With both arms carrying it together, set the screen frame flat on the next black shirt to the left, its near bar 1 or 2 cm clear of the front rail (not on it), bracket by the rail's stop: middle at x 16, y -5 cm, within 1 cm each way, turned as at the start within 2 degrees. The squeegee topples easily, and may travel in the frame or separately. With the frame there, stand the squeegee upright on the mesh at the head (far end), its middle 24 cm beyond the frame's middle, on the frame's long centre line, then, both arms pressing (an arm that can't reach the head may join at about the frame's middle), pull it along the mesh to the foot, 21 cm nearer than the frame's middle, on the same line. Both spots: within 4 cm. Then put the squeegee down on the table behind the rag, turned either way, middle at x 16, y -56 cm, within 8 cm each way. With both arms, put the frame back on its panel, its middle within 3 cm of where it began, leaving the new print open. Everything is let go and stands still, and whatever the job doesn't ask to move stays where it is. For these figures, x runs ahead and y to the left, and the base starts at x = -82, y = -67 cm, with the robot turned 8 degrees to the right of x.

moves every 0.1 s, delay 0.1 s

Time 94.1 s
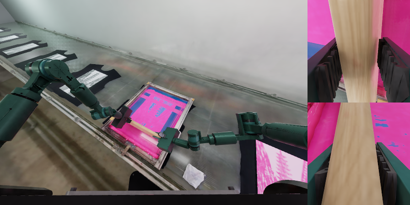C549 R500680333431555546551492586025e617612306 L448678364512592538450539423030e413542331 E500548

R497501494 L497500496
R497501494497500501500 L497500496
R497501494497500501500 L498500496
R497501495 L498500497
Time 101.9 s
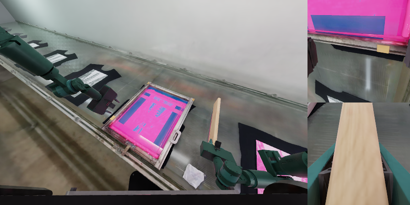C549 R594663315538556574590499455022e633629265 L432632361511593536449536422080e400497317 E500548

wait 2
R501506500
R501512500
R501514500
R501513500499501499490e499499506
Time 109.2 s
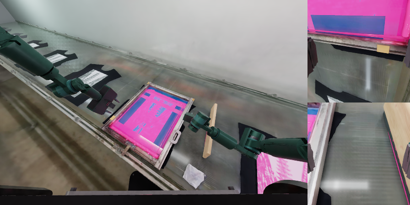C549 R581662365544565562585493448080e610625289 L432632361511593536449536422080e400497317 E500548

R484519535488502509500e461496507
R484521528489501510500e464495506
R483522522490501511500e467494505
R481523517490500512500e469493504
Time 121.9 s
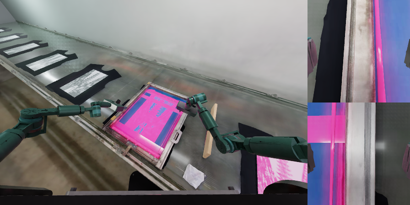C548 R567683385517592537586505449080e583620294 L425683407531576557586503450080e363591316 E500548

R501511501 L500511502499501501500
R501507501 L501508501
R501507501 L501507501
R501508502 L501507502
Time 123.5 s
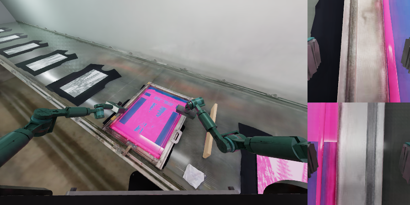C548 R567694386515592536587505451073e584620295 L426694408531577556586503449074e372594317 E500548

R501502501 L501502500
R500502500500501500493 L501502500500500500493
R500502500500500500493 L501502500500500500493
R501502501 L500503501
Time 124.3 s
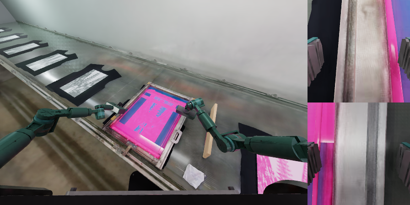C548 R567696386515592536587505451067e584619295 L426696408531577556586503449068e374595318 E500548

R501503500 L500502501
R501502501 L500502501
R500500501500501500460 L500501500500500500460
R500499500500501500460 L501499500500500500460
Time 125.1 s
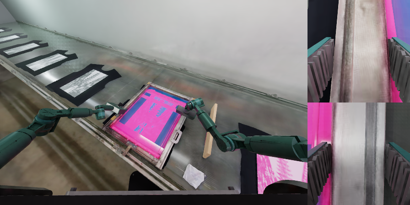C548 R568696387516592536586505450045e584619296 L426697408531577556586503449045e375595318 E500548

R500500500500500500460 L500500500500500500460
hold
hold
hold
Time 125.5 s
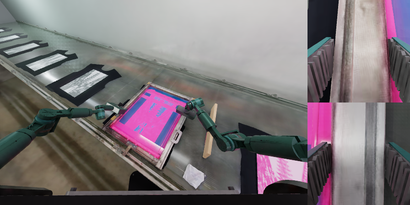C548 R568696387516592536586505450045e584619296 L426697408531577556586503449045e375595318 E500548

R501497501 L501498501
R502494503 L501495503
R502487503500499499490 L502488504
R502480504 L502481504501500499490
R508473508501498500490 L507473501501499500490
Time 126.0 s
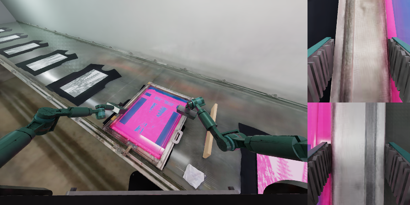C548 R569693386517592534586504449045e585619296 L428693408531577555586502449045e373593318 E500548

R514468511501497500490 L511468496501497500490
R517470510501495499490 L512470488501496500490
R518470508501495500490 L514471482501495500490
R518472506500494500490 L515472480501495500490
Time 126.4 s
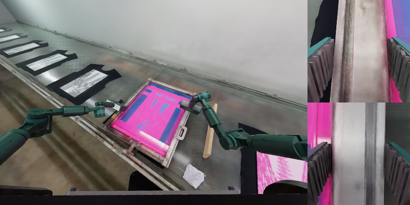C548 R575681390515592536588504453045e589619298 L432682404528577557588502453045e366593316 E500548

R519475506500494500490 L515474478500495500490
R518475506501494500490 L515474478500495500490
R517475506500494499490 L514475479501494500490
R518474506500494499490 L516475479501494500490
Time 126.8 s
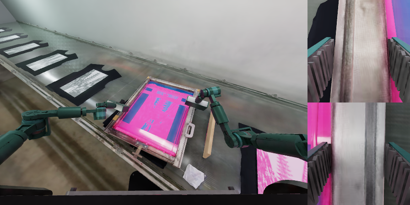C548 R583670392511592537592504462045e597619300 L440670393523577559592502462045e364593315 E500548

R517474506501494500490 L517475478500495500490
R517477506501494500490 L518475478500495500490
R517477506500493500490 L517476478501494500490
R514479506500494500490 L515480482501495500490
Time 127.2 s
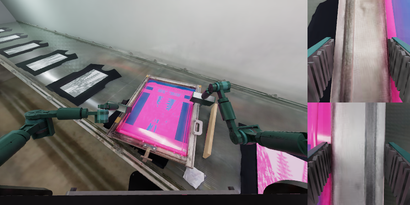C548 R589661393508592537595504469045e603617303 L446662384518578560595502468045e366594316 E500548

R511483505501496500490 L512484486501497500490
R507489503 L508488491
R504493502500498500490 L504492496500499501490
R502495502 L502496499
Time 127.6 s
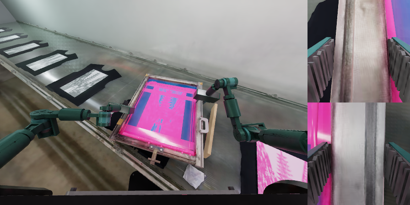C548 R593656394506592538596504473045e607615305 L451656378516577561596502473045e370594317 E500548

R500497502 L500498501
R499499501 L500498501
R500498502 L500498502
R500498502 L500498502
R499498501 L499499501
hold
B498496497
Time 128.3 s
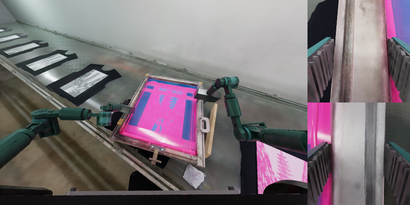C548 R594655395506592538596504474045e607615306 L451655378515577561596502473045e372594317 E500548

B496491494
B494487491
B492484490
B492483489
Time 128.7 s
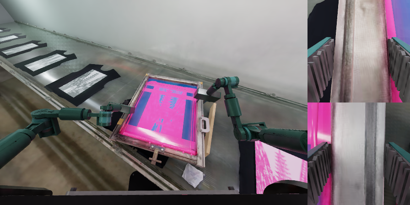C548 R595655394506592538596504473045e608615305 L452655378516577561596502473045e372594317 E500548

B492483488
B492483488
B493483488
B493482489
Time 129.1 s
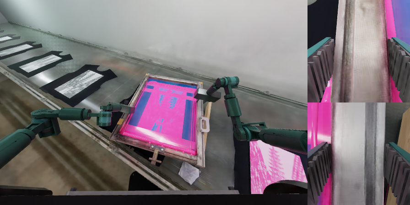C549 R596662392506592538596504474045e610622304 L454662376515577561596502473045e374601315 E500548

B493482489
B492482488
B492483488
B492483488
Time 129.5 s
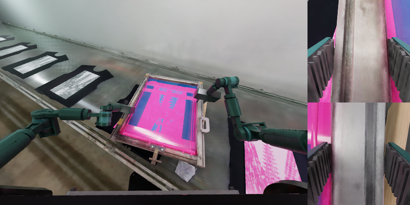C549 R596660388506592538596504473045e609620299 L453660372516577561596502473045e373599311 E500548

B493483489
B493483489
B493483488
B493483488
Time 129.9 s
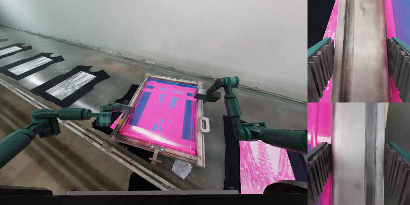C548 R597661393507592537596504471045e608620304 L455661380517577561596502471045e373599322 E500548

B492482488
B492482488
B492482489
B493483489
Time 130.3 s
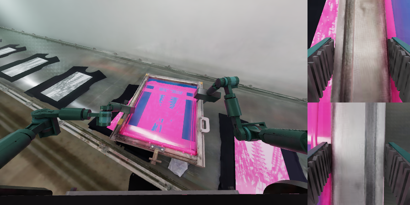C549 R598662396506592538596504474045e611622307 L455662379515577561596502474045e375601318 E500548

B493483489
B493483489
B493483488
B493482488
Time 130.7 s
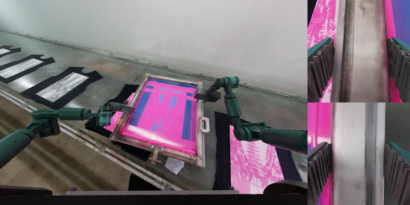C548 R595661395506592538597504474045e610621306 L453661378515577562597502474045e374600316 E500548

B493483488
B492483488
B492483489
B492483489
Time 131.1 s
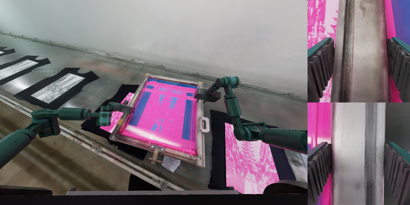C548 R597661395506592538596504473045e610621306 L454662379515577561596502473045e374600318 E500548

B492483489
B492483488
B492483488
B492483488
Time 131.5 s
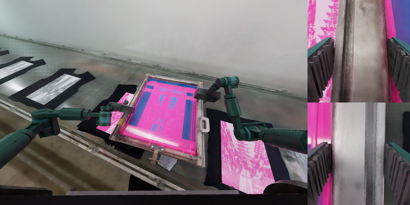C549 R600665395506592538596504473045e613625306 L458666379516577561596502473045e377604318 E500548

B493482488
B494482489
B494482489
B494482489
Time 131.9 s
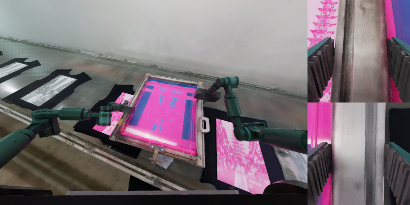C549 R598664396507592538596504473045e611624307 L456664380516577561596502473045e375603320 E500548

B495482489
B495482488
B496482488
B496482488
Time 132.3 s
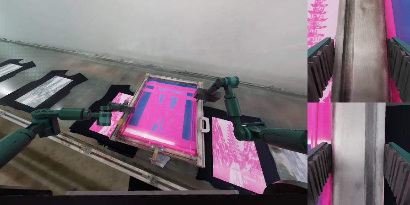C549 R597663394507592538596504472045e610622305 L455663379516577561596502472045e374601319 E500548

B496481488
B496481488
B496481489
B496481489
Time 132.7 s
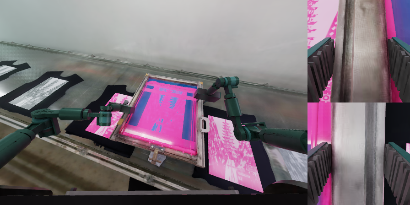C549 R598664389506592538596504474045e612623301 L456664373515577561596502473045e376602312 E500548

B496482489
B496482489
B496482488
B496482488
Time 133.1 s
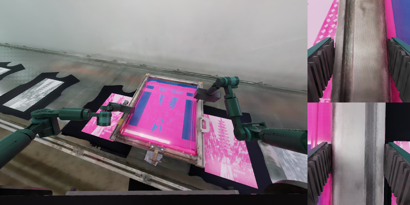C549 R597659394507592538596504473045e610619305 L455660379516577561596502473045e374598318 E500548

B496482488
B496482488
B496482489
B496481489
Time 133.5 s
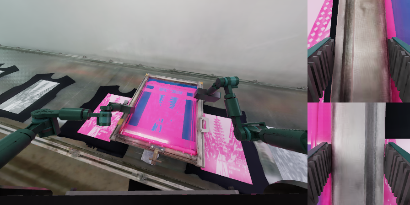C549 R598665396507592538596504473045e611624307 L455665380516577561596502473045e375603320 E500548

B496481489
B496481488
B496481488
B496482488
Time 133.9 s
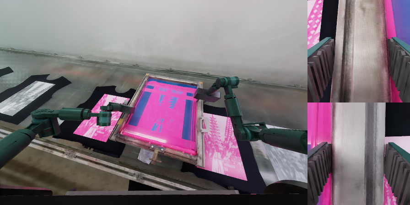C549 R597658392507592538596504472045e609618303 L454659377516577561596502472045e373597317 E500548

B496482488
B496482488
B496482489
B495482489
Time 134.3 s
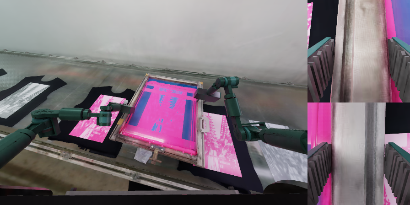C549 R596660393506592538596504473045e609620305 L453660378516577561596502473045e373599317 E500548

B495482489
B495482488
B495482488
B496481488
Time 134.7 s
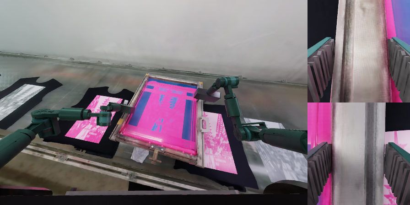C549 R596662394506592538596504473045e609622306 L454662379516577561596502473045e374601318 E500548

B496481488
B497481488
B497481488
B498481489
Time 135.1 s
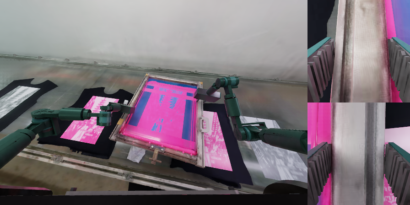C548 R595657392507592538596504471045e607616303 L453657378517577561596502471045e371596319 E500548

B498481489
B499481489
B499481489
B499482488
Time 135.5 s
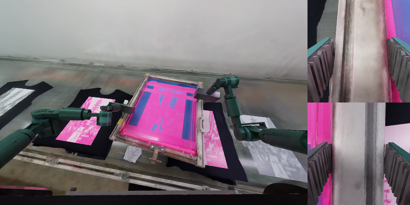C548 R593661394507592538596504473045e606620306 L451661379516577561596502473045e370599319 E500548

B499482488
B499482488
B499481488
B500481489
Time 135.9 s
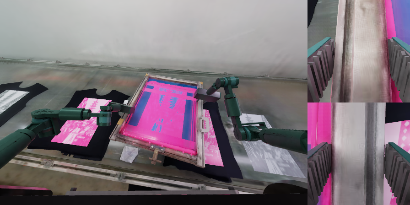C548 R597659396507592538596504472045e609618307 L455659382516577561596502472045e374597323 E500548

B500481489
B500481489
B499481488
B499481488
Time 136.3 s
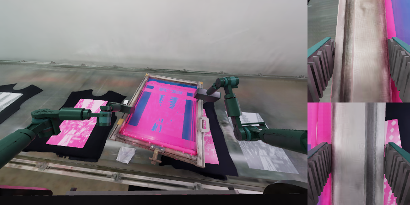C549 R597663393506592538596504473045e610622305 L455663378516577561596502473045e374601317 E500548

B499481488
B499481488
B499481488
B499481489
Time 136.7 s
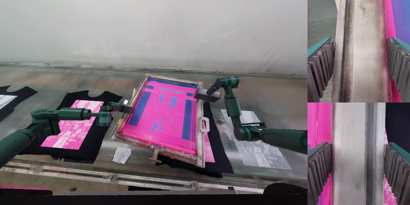C548 R597661393507592538596504472045e609621304 L454662379516577561596502472045e373600319 E500548

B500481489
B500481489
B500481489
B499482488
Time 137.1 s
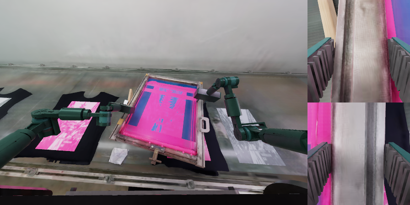C549 R596660392506592538596504473045e609619303 L453660376516577561596502473045e373598316 E500548

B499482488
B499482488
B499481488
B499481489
